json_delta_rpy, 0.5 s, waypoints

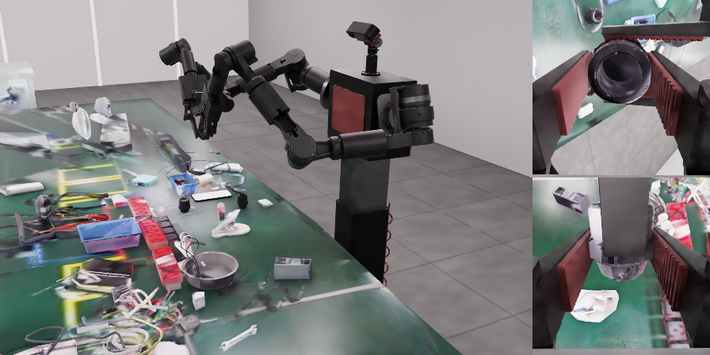R 537 -26 370, 0 71 -71, 100 -1 0, 42. L 538 -13 381, 0 -70 -71, 1 -71 70, 41. Camera 931 1679 846, -32 -88 -34, -94 34 0

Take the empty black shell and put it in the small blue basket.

{"right": {"position": {"x": -1.2, "y": 0.0, "z": 0.0}, "grip": 0.28}, "left": {"position": {"x": -0.2, "y": 3.9, "z": 5.5}, "rotation": {"roll": -0.2, "pitch": -0.1, "yaw": -0.1}, "grip": 0.80}}
